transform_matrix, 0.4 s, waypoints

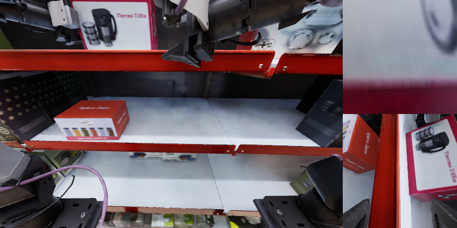R 187 33 700, 54 80 -25, 45 -2 89, 61. L 404 321 738, 74 -64 -19, -25 0 -97, 64. Camera -94 29 691, 85 -1 -53, -1 -100 1
right matrix: -0.711 0.447 0.543 0.187 0.599 -0.019 0.801 0.033 0.368 0.894 -0.254 0.700; gripper: 0.061
left matrix: -0.625 -0.245 0.741 0.404 -0.765 0.004 -0.644 0.321 0.155 -0.969 -0.190 0.738; gripper: 0.064

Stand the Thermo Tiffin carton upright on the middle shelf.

right matrix: -0.739 0.437 0.512 0.205 0.582 0.032 0.812 -0.001 0.338 0.899 -0.278 0.730
left matrix: -0.665 -0.311 0.679 0.395 -0.710 -0.017 -0.704 0.275 0.230 -0.950 -0.210 0.736; gripper: 0.065
